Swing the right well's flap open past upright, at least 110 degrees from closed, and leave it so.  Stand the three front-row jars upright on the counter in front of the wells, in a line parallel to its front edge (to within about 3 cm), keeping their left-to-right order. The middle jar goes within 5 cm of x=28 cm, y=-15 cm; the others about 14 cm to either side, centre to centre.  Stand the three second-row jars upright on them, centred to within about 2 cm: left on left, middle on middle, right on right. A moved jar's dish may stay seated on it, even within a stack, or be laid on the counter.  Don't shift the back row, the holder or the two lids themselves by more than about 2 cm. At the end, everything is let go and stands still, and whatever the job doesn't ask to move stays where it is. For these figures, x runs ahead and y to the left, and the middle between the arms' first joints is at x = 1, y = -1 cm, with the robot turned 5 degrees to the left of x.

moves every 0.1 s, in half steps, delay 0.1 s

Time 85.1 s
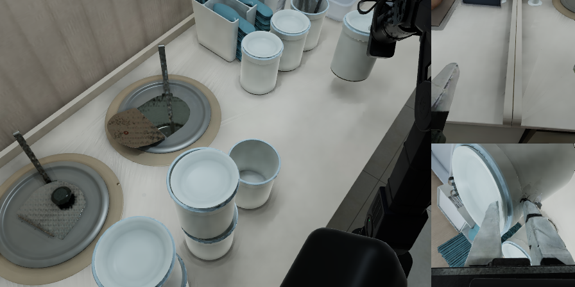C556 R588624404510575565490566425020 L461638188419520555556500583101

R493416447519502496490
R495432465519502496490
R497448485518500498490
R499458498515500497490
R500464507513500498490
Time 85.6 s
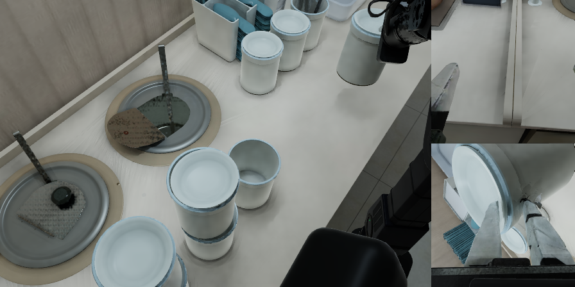C556 R587615393511573567490568427020 L461638188419520555556500583101

R498468508513500498490
R500466510515500497490
R500464510515500497490
R500464510515500497490
R500464510515500497490
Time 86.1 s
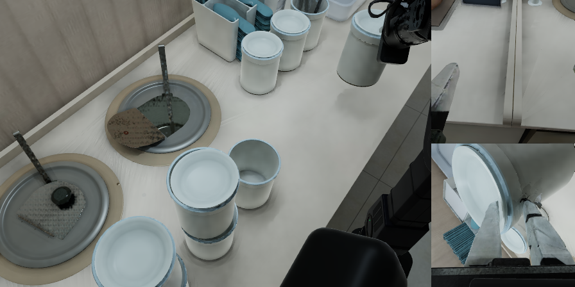C556 R587615392511574567489568427020 L461638188419520555556500583101

R500464510515500497490
R500464510513498498490
R500464510513498498490
R498470508513500498490
R500476507511500498490
R497476507509498499490
R499478506509500499490
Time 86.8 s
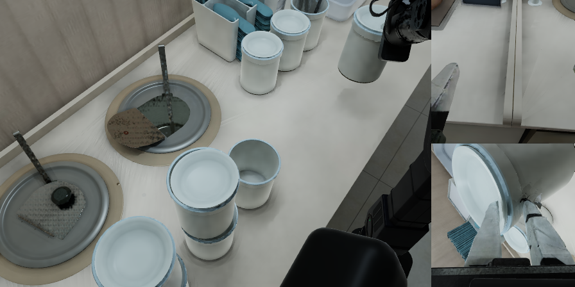C556 R587614393511572569490570429020 L461638188419520555556500583101

R497478507509500499490
R497478507509498499490
R499478506509498499490
R499478506509500499490
R499478506509500499490
R497478507509498499490
R497478507509498499490
R497478507509498499490
R488476496509496499490
R479474483509494499490
R455470458509486499490
R436466437511478498490
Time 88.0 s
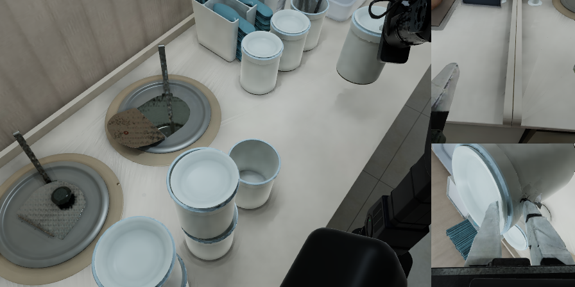C556 R585613390510572569491569429020 L461638188419520555556500583101

R414458413512466499490
R400452399514458500490
R391448390516448501490
R386448386516440501490
R389454387515430504490
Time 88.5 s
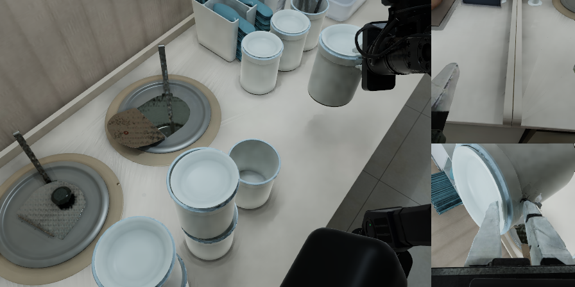C556 R566610369490572569512570429020 L461638188419520555556500583101

R389460387512420507490
R395466392511416509490
R403474397508416509490
R411482406508420509490
R418492411506424508490
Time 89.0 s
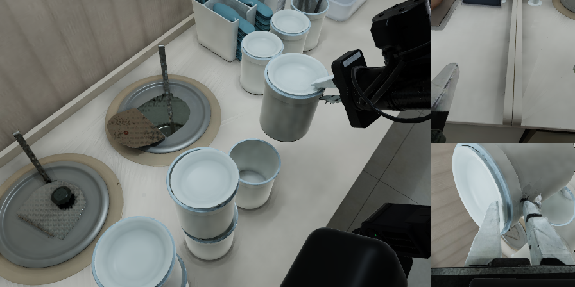C556 R543606346451569553548572450020 L461638188419520555556500583101

R435494430503442508490
R452492451503460508490
R471488476505480507490
R484486491505490507490
R490486500503496508490
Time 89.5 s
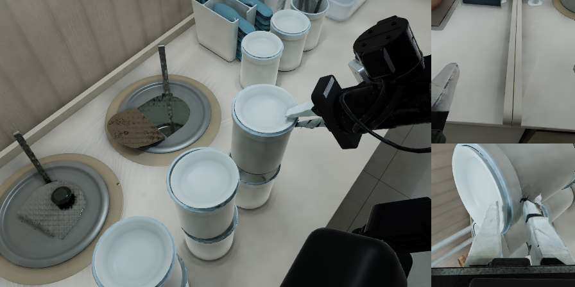C556 R533607333435568534561573469020 L461638188419520555556500583101

R492486503503498508490
R493484505505500507490
R493482505505502507490
R494482502505500507490
R493482500503498508490
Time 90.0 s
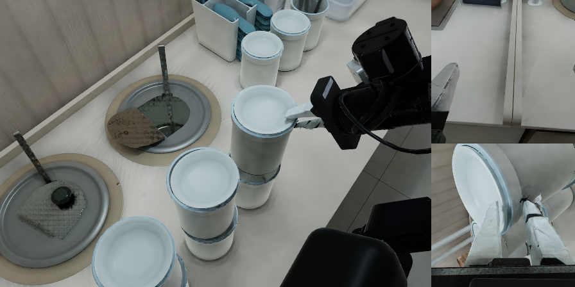C556 R533608333435568534562573470020 L461638188419520555556500583101

R493482500503498508490
R494482502503500508490
R492482503503500508490
R492482503503500508490
R495482503505500507490
R492492503505500507490
R491502504503500508490
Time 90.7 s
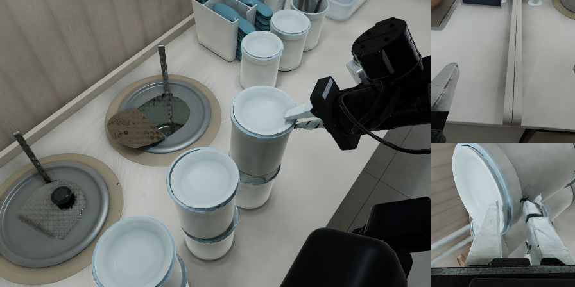C556 R533608333435568533561573470020 L461638188419520555556500583101

R491514504502500506490
R492518503502502506490
R498516501502502503490
R501514497501498502490
R502512496499498498490
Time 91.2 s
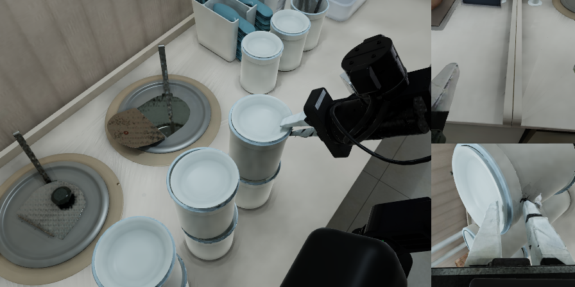C556 R532614334436568534561573469020 L461638188419520555556500583101

R505518497497500495490
R505516497
R503514498
R503514498498498497525
R503512498498498497525
R504512499497500495520
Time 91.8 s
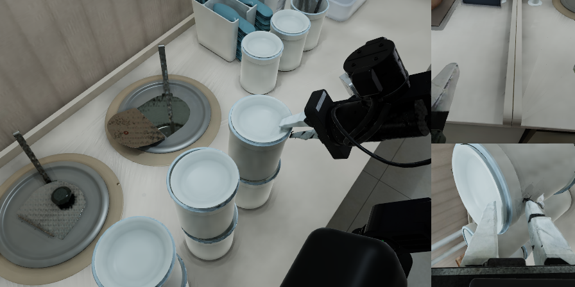C556 R532614333434568534561574470033 L461638188419520555556500583101

R502510499
R502510499
R503510498
R503510498
R503508498
R503508498
R503508498
R503510498
R502510496
R502510496
R502508496
R503508498
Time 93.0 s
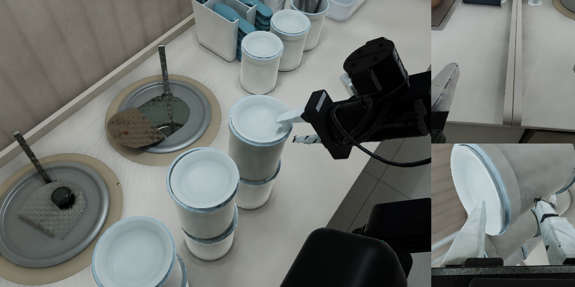C556 R532615333435568533561574470044 L461638188419520555556500583101

R503510498
R503510498
R502508499
R502508499
R503510498
R510498493496500491500
R516486492493500486500
R523460487491500480500
R530448484486500473500
R523454484489498476500
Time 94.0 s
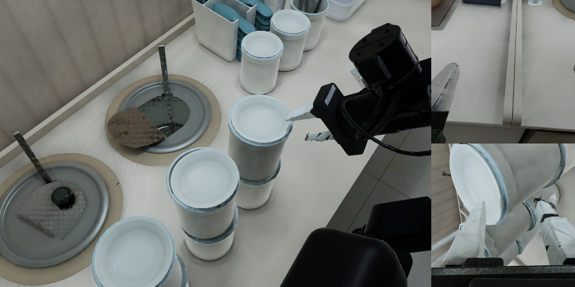C556 R537609331442575531567566466044 L461638188419520555556500583101

R513468491489498481500
R503490493493496486500
R497500499497500492500
R500508500497500495500
R501508497
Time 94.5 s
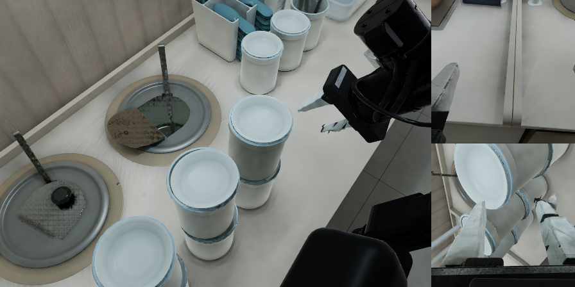C556 R540603330449582527573558463044 L461638188419520555556500583101

R503508501
R503508498
R503506498
R503506498
R502506499
R502506499
R502508499
R502508499
R502508496
R502506496
R502506496
